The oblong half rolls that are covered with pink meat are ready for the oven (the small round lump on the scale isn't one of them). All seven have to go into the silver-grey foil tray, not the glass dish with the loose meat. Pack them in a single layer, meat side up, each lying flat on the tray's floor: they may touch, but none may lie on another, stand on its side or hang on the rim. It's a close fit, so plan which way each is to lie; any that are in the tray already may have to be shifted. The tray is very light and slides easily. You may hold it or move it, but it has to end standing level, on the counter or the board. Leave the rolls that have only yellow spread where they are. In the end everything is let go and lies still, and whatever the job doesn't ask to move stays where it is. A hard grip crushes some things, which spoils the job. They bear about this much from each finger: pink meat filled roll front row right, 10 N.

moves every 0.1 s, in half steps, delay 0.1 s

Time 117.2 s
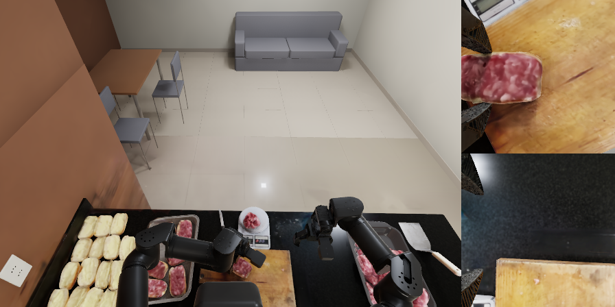C545 R582768363500600501400500503094e613692299 L500784351500600499447499415067e426704333

L503466504
L503466504
L501472503
L501484503
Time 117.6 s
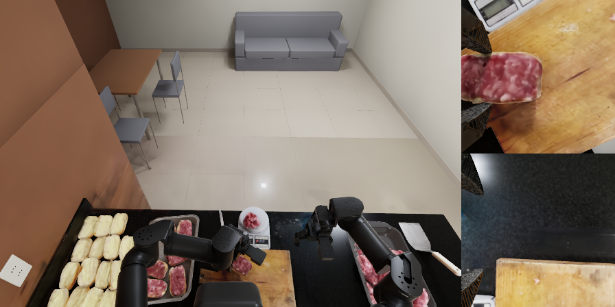C545 R582768363500600501400500503094e613692299 L500779351500600500447499415067e425702334

L502492501
L502496501
L502496501
L502496501
L502496501
hold
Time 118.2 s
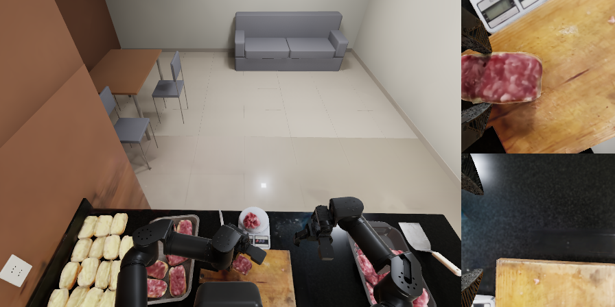C545 R582768363500600501400500503094e613692299 L500778351500600500448500415067e425701334

hold
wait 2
L489502508498494499500e489500499
L456506531498480499500e467498493
L408512564499460497500e436492488
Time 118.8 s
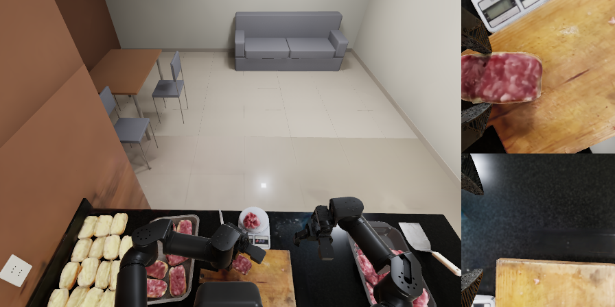C545 R582768363500600501400500503094e613692299 L497778353501600499452499412067e420700333

L363518585499442497500e410488476
L322514592500430500500e396484466
L292512580500424500500e389482453
L274508564502420501500e387480441
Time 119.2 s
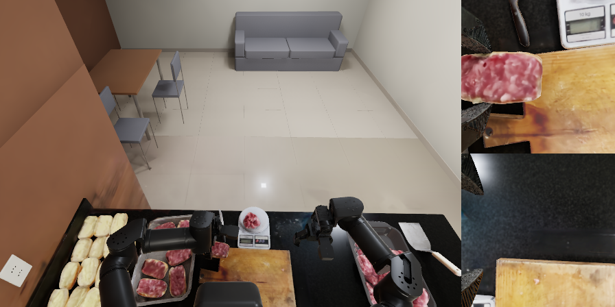C545 R582768363500600501400500503094e613692299 L469782367503600498491498400067e405698328

L270502541501420503500e395480434
L285496515501428503500e410480431
L313494496503438504500e424482434
L357494486501454503500e446486445
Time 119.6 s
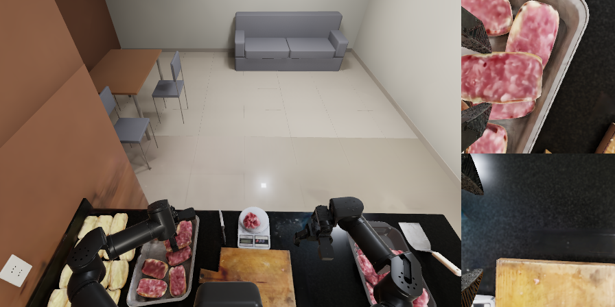C545 R582768363500600501400500503094e613692299 L424782374502600500543499410067e385694315

L415496488501472503500e470492468
L465498497501488503500e489496487
L493498501
hold
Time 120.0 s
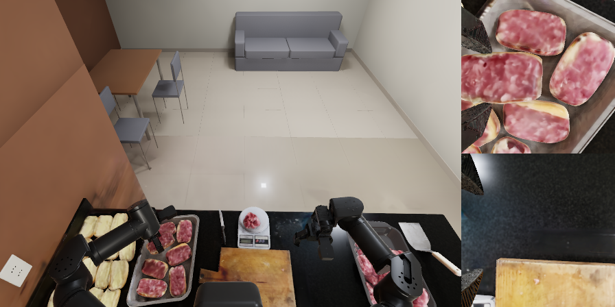C545 R582768363500600501400500503094e613692299 L409781372500600500558500419067e379693309

hold
hold
L496512503
L495522504
L497530501
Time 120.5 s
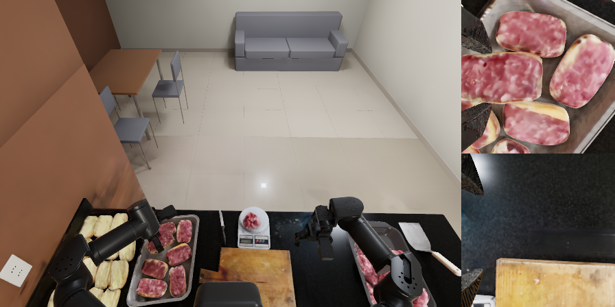C545 R582768363500600501400500503094e613692299 L409783372500600500559500419067e379693309

L498530499
L501530498
L503532499
L503532499
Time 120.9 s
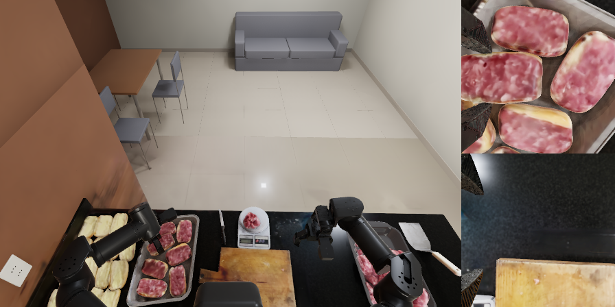C545 R582768363500600501400500503094e613692299 L408788373500600500559501419067e380696309

L501528498e503500504
L501524498e503496504
L497518501
L500516500
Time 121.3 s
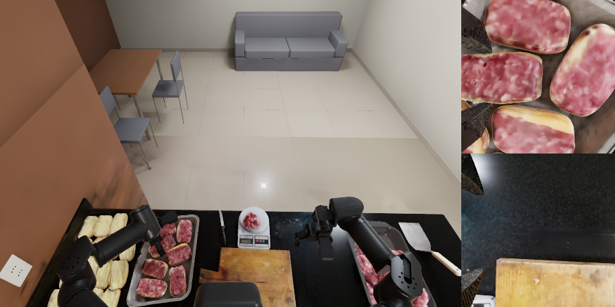C545 R582768363500600501400500503094e613692299 L408793372500600500559500419067e380697310

L501514498
L501510498498500499514
L500504500500500500509
L501500498500502500506
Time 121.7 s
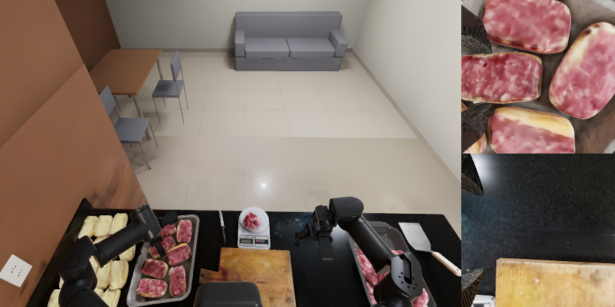C545 R582768363500600501400500503094e613692299 L408795373500600500559500419075e381697310

L501498498
L499486497
L498476499
L498472499e496474500
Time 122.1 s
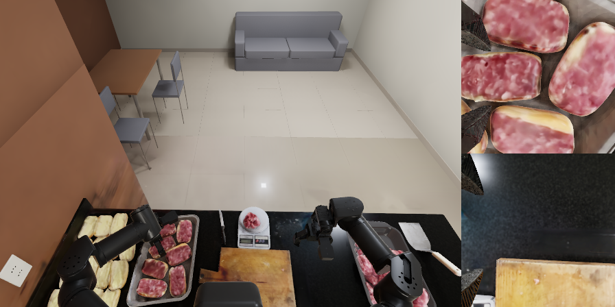C545 R582768363500600501400500503094e613692299 L409792373501600500558500418076e380695310

L498472499e497472501
L495474502
L498476499500500500519
L497476496500498500519
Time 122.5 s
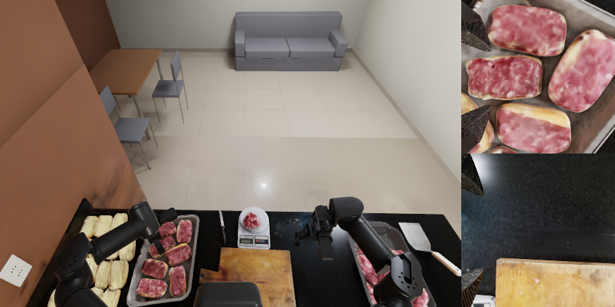C545 R582768363500600501400500503094e613692299 L409787373501600500558500418078e380692310

L498472499500500500515
L500470500500500500507
L498480499
L499492497
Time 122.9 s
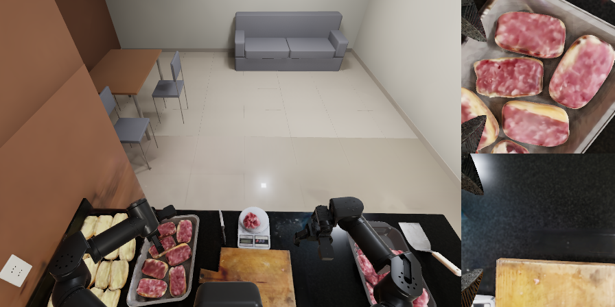C545 R582768363500600501400500503094e613692299 L409782373501600501558500419096e379689310

Le501488503
Le501488503
L495500502
hold
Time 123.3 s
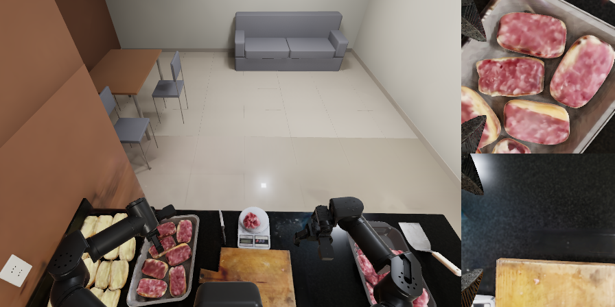C545 R582768363500600501400500503094e613692299 L408781372500600500558500419096e379687310

hold
hold
hold
L499500502501500498500e496502495
L492494507505504491500e483504477
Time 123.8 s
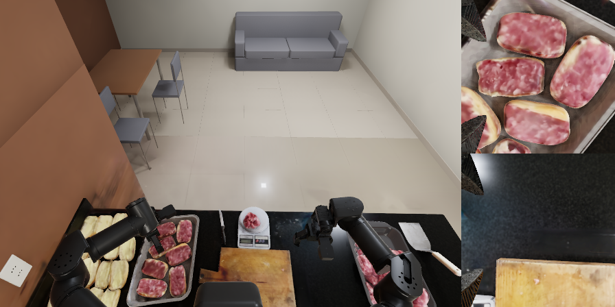C545 R582768363500600501400500503094e613692299 L408781372501600500558500419096e378688309

L478484511510506482500e464508453
L458474507511510481500e452508429
L438462493511516483500e448506412
L415452472510520490500e449502397
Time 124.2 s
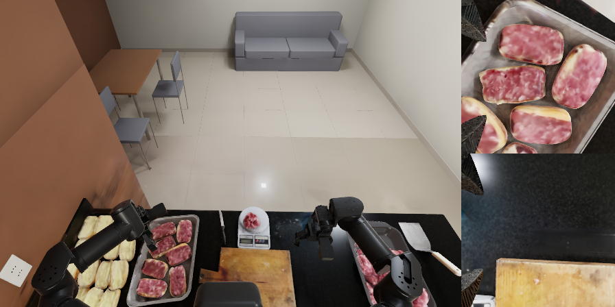C545 R582768363500600501400500503094e613692299 L403777374512599506552499415096e372689298

L393444446505522498500e454494388
L382444424500524509500e464486387
L380446412496522516500e473482394
L390448408493520521500e484480407
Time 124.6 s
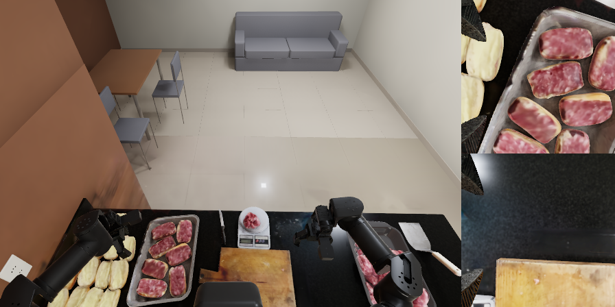C545 R582768363500600501400500503094e613692299 L380766362512599506536501407096e363687278

L411456422491514520500e491480429
L448474449493508512500e497484460
L479490480497504505500e500492484
L496498495
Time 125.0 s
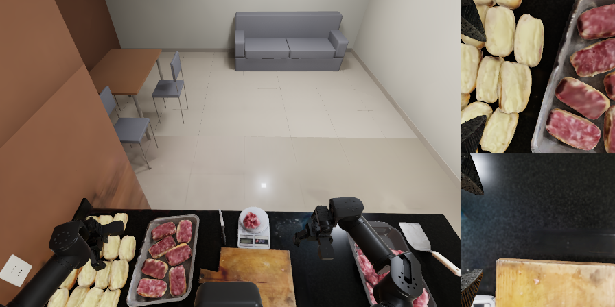C545 R582768363500600501400500503094e613692299 L365759349501600500527500404096e361684265

hold
hold
hold
hold
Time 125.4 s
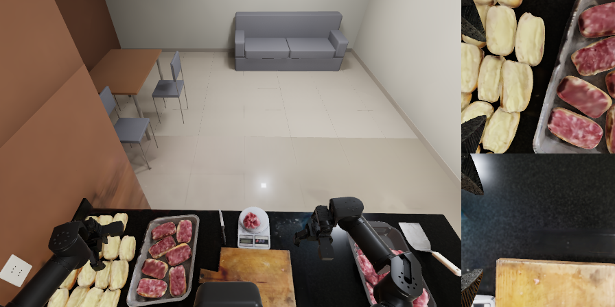C545 R582768363500600501400500503094e613692299 L365759349501600500527500404096e361684264

hold
hold
hold
hold
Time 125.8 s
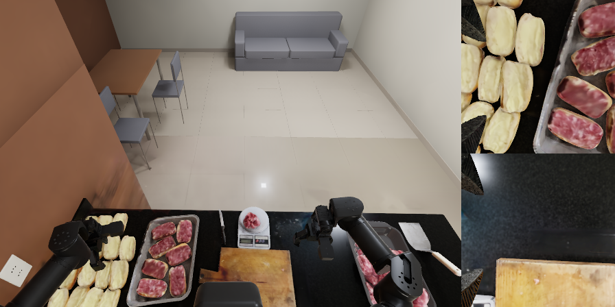C545 R582768363500600501400500503094e613692299 L365759349500600500527500404096e361684264

hold
hold
hold
hold
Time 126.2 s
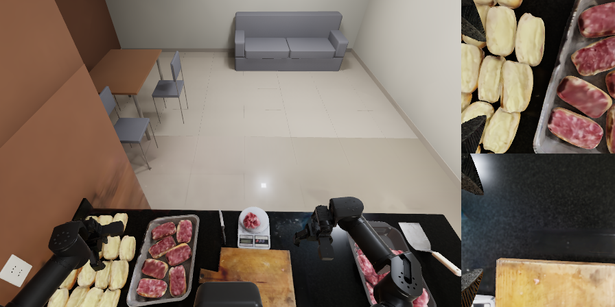C545 R582768363500600501400500503094e613692299 L365759349500600500527500404096e361684264

hold
hold
hold
hold
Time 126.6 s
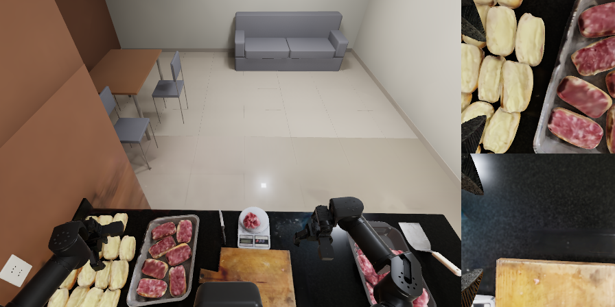C545 R582768363500600501400500503094e613692299 L365759349500600500527500404096e361684264

done
